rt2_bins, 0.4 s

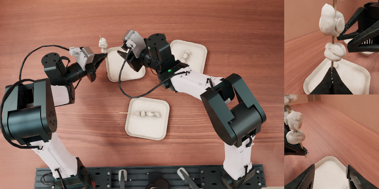R 439 99 133, 55 75 -37, 82 -57 4, 43. L 421 172 116, 57 -81 -14, -81 -58 1, 1. Camera 19 28 894, 31 1 -95, -2 -100 -2

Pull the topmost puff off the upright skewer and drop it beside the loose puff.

0 119 153 162 152 111 127 133 128 128 129 128 127 128 255
